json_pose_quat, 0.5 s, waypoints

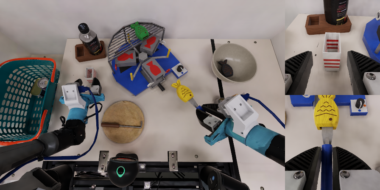R 230 -230 139, 54 40 -74, 59 -81 -1, 16. L 367 213 63, 93 7 -36, 7 -100 0, 52. Camera 145 -25 588, 30 0 -95, 1 -100 0
{"right": {"position": [0.230, -0.230, 0.139], "rotation": [0.114, -0.889, -0.285, -0.340], "gripper": 0.016}, "left": {"position": [0.367, 0.213, 0.063], "rotation": [0.020, -0.825, -0.031, -0.563], "gripper": 0.052}}

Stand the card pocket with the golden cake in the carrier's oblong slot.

{"right": {"gripper": 0.000}, "left": {"position": [0.391, 0.212, 0.049], "rotation": [0.023, -0.825, -0.028, -0.564]}}
